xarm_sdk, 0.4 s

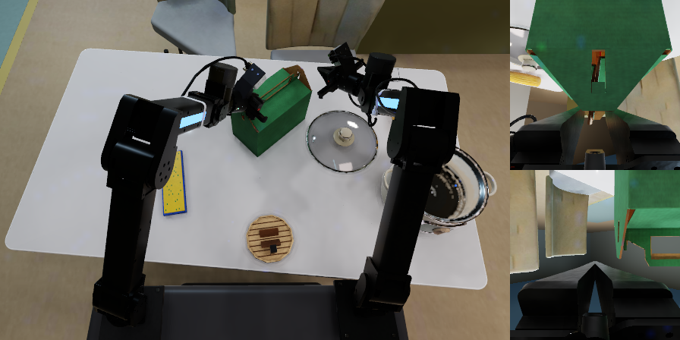R 612 -219 213, 73 59 -35, -63 78 1, 0. L 523 -35 202, 50 -60 -62, 76 65 -1, 25. Camera -3 -4 912, 40 -2 -92, -4 -100 0
right.set_servo_cartesian([611.9, -218.5, 213.2, 178.7, 69.5, -142.5])
right.set_gripper_position(0)
left.set_servo_cartesian([523.2, -34.6, 202.2, -179.3, 51.4, 130.9])
left.set_gripper_position(256)

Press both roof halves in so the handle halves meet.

right.set_servo_cartesian([589.2, -189.4, 204.9, 178.8, 65.9, -141.6])
left.set_servo_cartesian([523.0, -34.8, 202.2, -179.3, 51.4, 130.8])
left.set_gripper_position(268)
